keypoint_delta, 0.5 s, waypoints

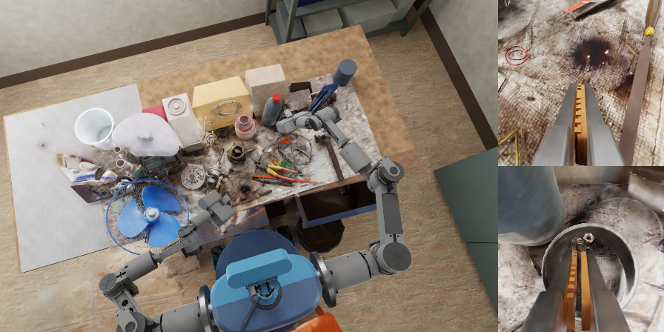R 162 1295 530, -27 88 39, 89 8 45, 2. L -76 1316 186, 56 64 53, 68 1 -73, 0. Camera 1348, 0 97 24, 100 0 0

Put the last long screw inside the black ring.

R500524500489499494511501506 L505507504511498490493498510
